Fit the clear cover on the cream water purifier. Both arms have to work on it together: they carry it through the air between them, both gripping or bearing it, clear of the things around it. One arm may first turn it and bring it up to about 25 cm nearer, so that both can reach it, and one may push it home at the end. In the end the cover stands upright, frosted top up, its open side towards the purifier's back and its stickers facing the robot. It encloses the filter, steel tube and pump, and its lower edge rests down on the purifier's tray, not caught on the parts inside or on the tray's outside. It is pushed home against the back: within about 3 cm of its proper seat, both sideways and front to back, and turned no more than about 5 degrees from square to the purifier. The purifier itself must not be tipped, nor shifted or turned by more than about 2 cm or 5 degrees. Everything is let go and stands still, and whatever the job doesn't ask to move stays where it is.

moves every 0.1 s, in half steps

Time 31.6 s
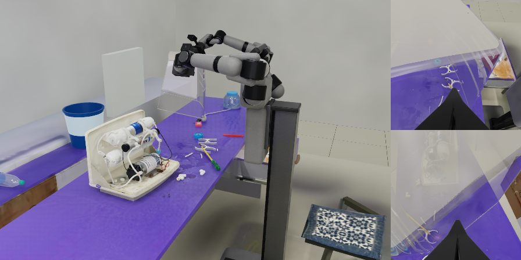C521 R492593768449552432421502561000e600586770 L496591669532543584594499465000e554569575

R498440380498488505500 L460456423503486501500
R496450379496488506500 L456466425503482501500
R496456379496488506500 L456472425503480501500
R494464375496488506500 L454480424500480500500
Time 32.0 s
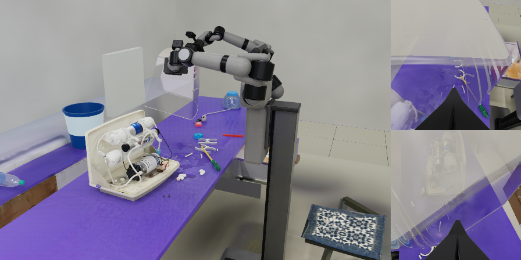C521 R490589752449553432421502561000e600584769 L486586654519543589598500479000e560569574

R495468372496488506500 L452486425500480500500
R495472372496488506500 L451492427502480499500
R495474372496488506500 L452494429501482497500
R495478372495488504500 L450492432502482499500
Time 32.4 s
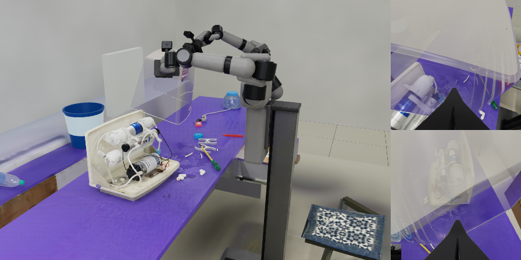C521 R487587731448552432421500561000e594586770 L472585634499543590600500501000e562569573

R497480372494488502500 L451490434502484499500
R498478369495488504500 L448492435502482499500
R500476368498490505500 L446492438500482500500
R500478373497492503500 L445494445500482500500
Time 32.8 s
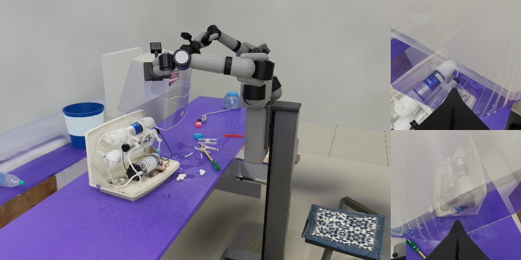C521 R484586711449552432421500561000e583589770 L460584616482543588598501520000e560569574

R502480372495490504500 L440494449502482499500
R503480369495490504500 L437496452502480499500
R505482368497492503500 L438496454502480499500
R505484370495490504500 L442500459502480499500
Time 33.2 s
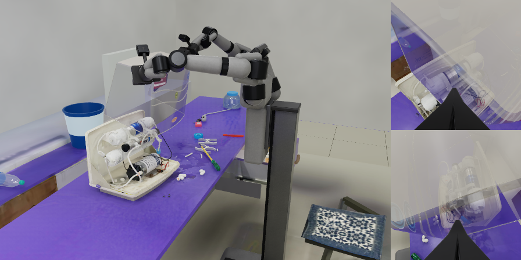C521 R483587693448553433421500561000e572589767 L448584601466544583593501538000e555569574

R503486376495490504500 L444504464504480500500
R500500388493492503500 L451518475504486500500
R499506397493494505500 L456526481504490498500
R499522414493496505500 L466536497
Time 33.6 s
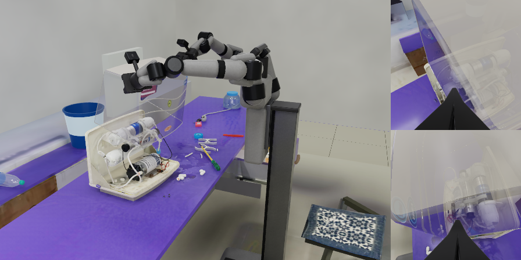C521 R481592674449553433420499560000e560589762 L437590585449544574583501556000e550570575

R500532426493498503500 L471542508504508500500
R501544445493498503500e485512491 L480558521506512500500
R499554460493498503500e495518498 L486572529506512500500
R495558478493498503500 L491576542506512500500
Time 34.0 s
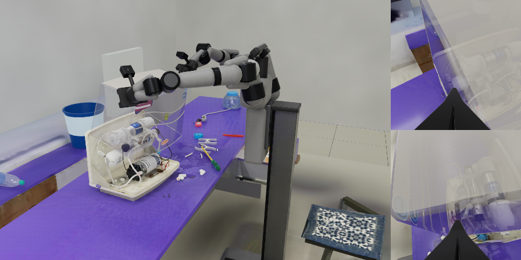C521 R481605666449554433420500561000e557592760 L433602580446544572581503559000e545572575

R493552488493498505500 L493576551506512498500
R498548494493498503500 L492564549506512498500
R503544497492496501500 L492558544506512498500
R502532495493496503500e515510509 L493546542506512500500
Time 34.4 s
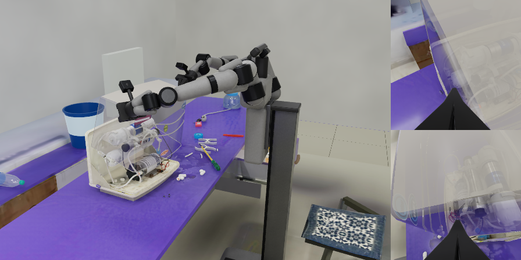C521 R480617667449553433420500561000e558599762 L431615581447544572581502558000e542574575

R501524491493498503500e512500504 L495538536506510500500
R499506492495498504500 L497524536504508500500
R494490491494498507500 L498514533504508500500
R496488491493498505500 L500504532504510500500
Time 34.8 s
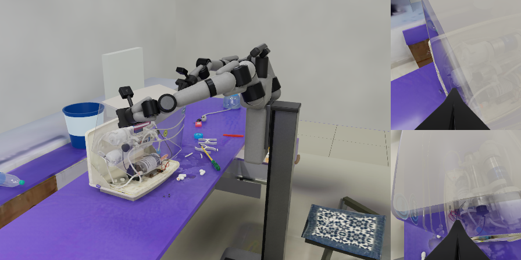C521 R480622668448553432420499560000e559599762 L431620582446544572581502559000e540575575

R498488490494498502500e502494499 L500500532504510498500
R500486489494498502500e499492498 L500500532504510498500
R499484492494498502500 L501500534504510498500
R497482493495498504500 L501498534504510500500
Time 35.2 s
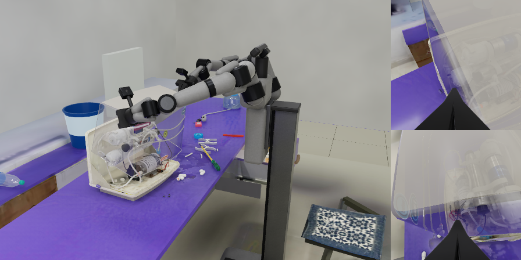C521 R480623667449553432420500560000e560599762 L431620582447544572581502559000e540575575

R496480491495498504500 L502498532504510500500
R498480490495500504500 L502498532504510500500
R498480490495500504500 L502498532504510498500
R498482490495498504500 L502498532504510498500
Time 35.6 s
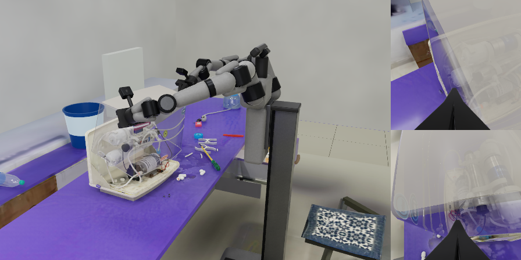C521 R480622668449553432420500560000e560599762 L431620582447543572581502559000e540575575

R498482490494498502500 L502498532504510498500
R498484490494498502500 L501498530504510498500
R498484490494498502500 L502498532504510498500
R498484490494498502500 L502498532504510498500
R498484490495498504500 L501498530504510498500
R498484490495498504500 L501498530504510498500
R497498493 L500516532504510498500
R495516493 L498536533506510498500
R490534497496498500500 L494556537506508498500
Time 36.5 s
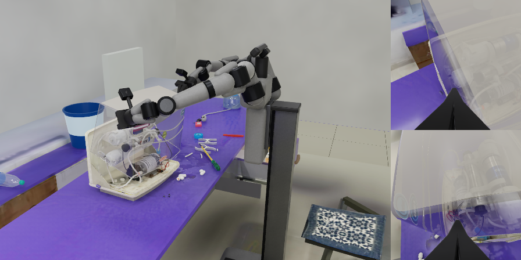C521 R479624668448552432420498560000e560599763 L430621582446543573581503558000e539576575

R485544500 L489568541507508495500
R476540504496498500500 L480562545506508498500
R473532502e491516495 L474552543506508498500
R467522505e489514494 L468538548504506498500
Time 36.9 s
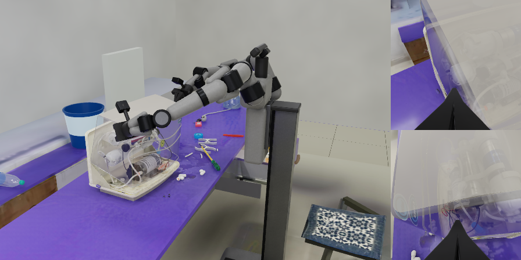C521 R474635672449554433420500560000e559604763 L426635586448543574581499558000e532581576

R464514506 L462530550504506500500
R461510505 L458524552503508501500
R461510505495496504500 L460528549502508499500
R460510508495496504500 L462530550504508498500
